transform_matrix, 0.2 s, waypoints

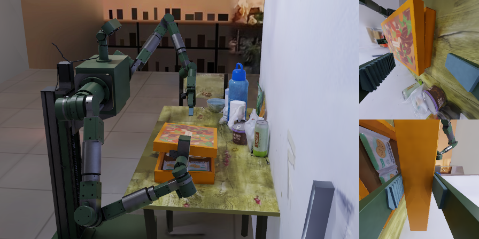R 378 -241 144, -2 99 -16, 8 16 98, 39. L 364 235 158, 3 -82 -57, -1 57 -82, 85. Camera 516 -1777 835, -10 93 -34, 99 10 0
right matrix: -0.997 0.079 -0.025 0.378 -0.012 0.160 0.987 -0.241 0.082 0.984 -0.158 0.144; gripper: 0.039
left matrix: -0.999 -0.014 0.032 0.364 -0.034 0.571 -0.820 0.235 -0.006 -0.821 -0.571 0.158; gripper: 0.085

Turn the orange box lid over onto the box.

right matrix: -0.996 0.080 -0.024 0.378 -0.011 0.161 0.987 -0.241 0.083 0.984 -0.159 0.144; gripper: 0.000
left matrix: -0.999 -0.014 0.032 0.363 -0.034 0.571 -0.820 0.235 -0.006 -0.821 -0.571 0.158; gripper: 0.086
